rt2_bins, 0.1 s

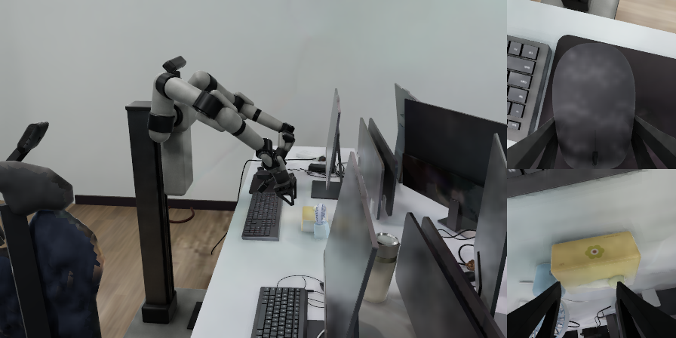R 476 -131 106, 42 3 -91, 15 98 11, 50. L 361 235 72, -43 -15 -89, -26 96 -4, 62. Camera 496 -1749 822, -10 93 -34, 99 11 0

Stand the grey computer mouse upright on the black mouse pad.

0 133 129 125 122 122 135 114 126 133 119 132 127 119 152
